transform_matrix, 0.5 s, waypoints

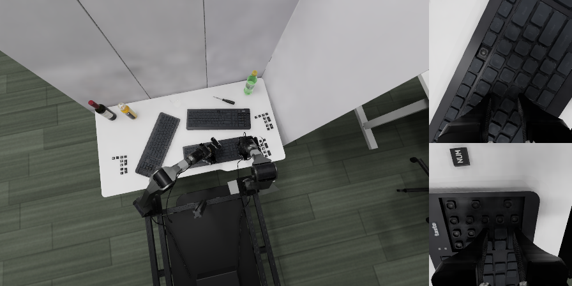R 212 -312 29, -5 0 -100, -100 2 5, 31. L 240 -108 26, 8 -14 -99, -87 -50 0, 33. Camera 49 -102 1230, 20 -4 -98, -19 -98 0
right matrix: -0.016 -0.999 -0.045 0.212 -1.000 0.016 -0.005 -0.312 0.005 0.045 -0.999 0.029; gripper: 0.031
left matrix: 0.492 -0.866 0.083 0.240 -0.856 -0.499 -0.137 -0.108 0.160 -0.004 -0.987 0.026; gripper: 0.033

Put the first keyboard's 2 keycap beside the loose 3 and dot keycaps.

right matrix: -0.016 -0.999 -0.033 0.210 -1.000 0.016 -0.005 -0.312 0.005 0.033 -0.999 0.021
left matrix: 0.495 -0.866 0.069 0.237 -0.858 -0.500 -0.116 -0.104 0.135 -0.001 -0.991 0.014; gripper: 0.031
